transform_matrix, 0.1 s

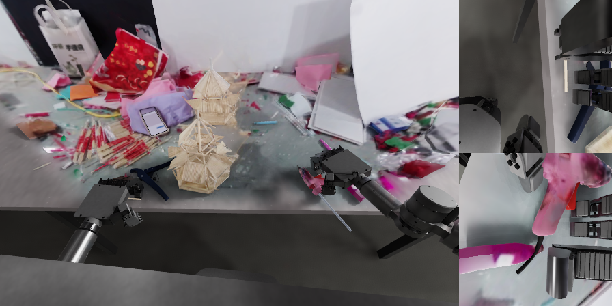R 515 -288 19, 1 0 -100, -100 7 -1, 56, tips -59 -59 141, -74 -124 141, -50 -142 139, -6 -90 64. L 345 345 36, 1 -24 -97, 89 44 -10, 69, tips -59 73 135, -71 149 128, -49 176 130, -11 105 32. Base. Head 5 50. Camera 61 6 679, 64 7 -76, 9 -100 -1
right matrix: -0.066 -0.998 0.006 0.515 -0.998 0.066 0.001 -0.288 -0.002 -0.006 -1.000 0.019; gripper: 0.056; thumb: -0.059 -0.059 0.141; index: -0.074 -0.124 0.141; middle: -0.050 -0.142 0.139; ring: -0.006 -0.090 0.064
left matrix: -0.456 0.890 0.007 0.345 0.863 0.445 -0.238 0.345 -0.215 -0.102 -0.971 0.036; gripper: 0.069; thumb: -0.059 0.073 0.135; index: -0.071 0.149 0.128; middle: -0.049 0.176 0.130; ring: -0.011 0.105 0.032
base: 0.000 0.000 0.000
head: 0.087 0.872

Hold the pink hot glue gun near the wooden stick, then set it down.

right matrix: -0.064 -0.998 0.004 0.515 -0.998 0.064 0.001 -0.288 -0.001 -0.004 -1.000 0.017; gripper: 0.057
left matrix: -0.458 0.889 0.006 0.345 0.863 0.446 -0.238 0.345 -0.214 -0.104 -0.971 0.037; gripper: 0.070; thumb: -0.058 0.073 0.136; index: -0.070 0.148 0.128
base: 0.000 0.000 0.001
